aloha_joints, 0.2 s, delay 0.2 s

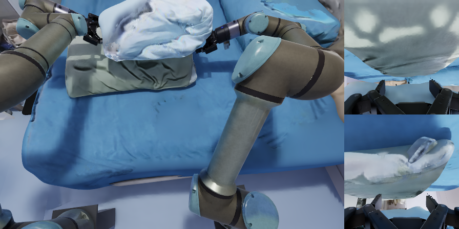R joints 66 -46 65 -77 -35 -126, 754 -259 167, 5 87 -48, -100 6 1, 86. L joints 86 -40 57 -109 -152 95, 794 154 203, -3 -88 -48, 99 -9 9, 87. Camera 84 -18 759, 43 -12 -89, -12 -99 7
[1.507, -0.694, 0.997, -1.906, -2.644, 1.656, 0.99, 1.145, -0.795, 1.130, -1.342, -0.612, -2.207, 0.99]

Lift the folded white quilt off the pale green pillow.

[1.515, -0.754, 1.097, -1.922, -2.645, 1.695, 0.99, 1.140, -0.870, 1.260, -1.411, -0.607, -2.203, 0.99]
